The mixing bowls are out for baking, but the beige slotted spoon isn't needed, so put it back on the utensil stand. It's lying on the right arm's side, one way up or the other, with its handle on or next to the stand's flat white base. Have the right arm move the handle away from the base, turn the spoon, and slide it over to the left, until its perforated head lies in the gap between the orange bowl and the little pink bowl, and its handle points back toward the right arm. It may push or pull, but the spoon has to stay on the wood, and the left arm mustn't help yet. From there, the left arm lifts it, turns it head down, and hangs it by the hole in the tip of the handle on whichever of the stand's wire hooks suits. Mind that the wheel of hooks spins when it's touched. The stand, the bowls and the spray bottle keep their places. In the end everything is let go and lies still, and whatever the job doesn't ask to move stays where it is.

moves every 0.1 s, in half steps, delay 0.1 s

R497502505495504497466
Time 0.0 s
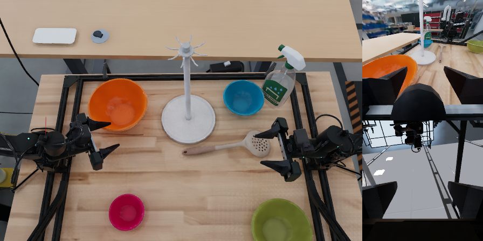C565 R553700319401488495506489401080 L443720341587528541542502409080

R494504510488508493466
R489508522474516486477
R484512531463524479494
R478520541449534472500
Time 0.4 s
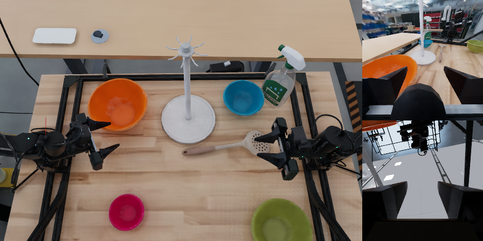C565 R552701323400497506495473404047 L443720341587528541542502409080

R475524546442540468500
R473526547438546469500
R472526543438550469500
R471530539441554472500
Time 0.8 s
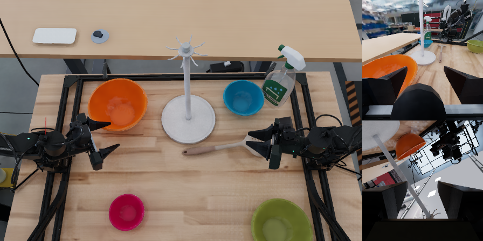C565 R547705330407522528464445424047 L443720341587528541542502409080

R471532537441558474500
R471534531444560478500
R472536526447562479500
R471536522451566480500
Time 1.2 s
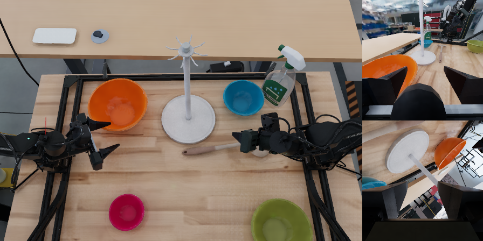C565 R541714338433557548428434479047 L443720341587528541542502409080

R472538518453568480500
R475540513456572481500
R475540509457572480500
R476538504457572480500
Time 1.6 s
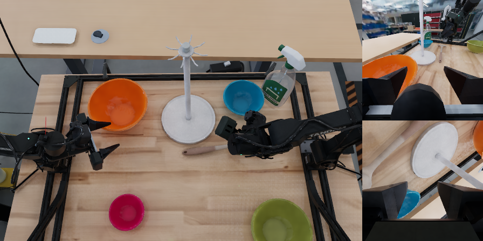C565 R535722341469580551423447536047 L443720341587528541542502409080

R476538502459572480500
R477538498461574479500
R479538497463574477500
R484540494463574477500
